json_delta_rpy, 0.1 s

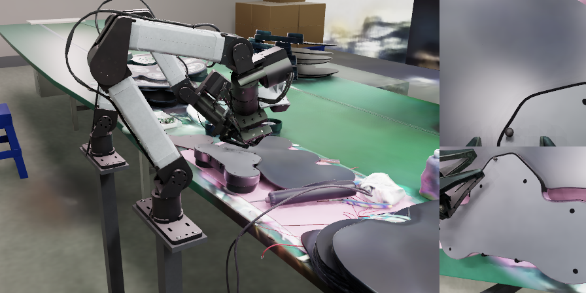R 234 -171 177, 39 53 -75, -5 -80 -59, 98. L 339 -30 69, 37 -77 -51, -87 -48 9, 29. Camera -371 -1055 526, 48 80 -35, 86 -52 0

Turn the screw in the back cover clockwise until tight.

{"right": {"position": {"x": 3.9, "y": 2.4, "z": -2.0}, "rotation": {"roll": -1.4, "pitch": 0.2, "yaw": 4.9}, "grip": 0.89}, "left": {"position": {"x": -6.5, "y": 16.4, "z": 21.0}}}
